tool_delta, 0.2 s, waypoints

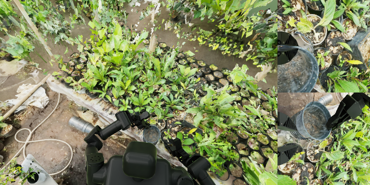R 231 1213 353, -36 64 67, 88 0 47, 33. L 98 1267 499, 63 77 7, 25 -11 -96, 4. Camera 1504, 1 83 56, 100 -1 0

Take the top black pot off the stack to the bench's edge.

R500500500500500500499 L528502470501501501496
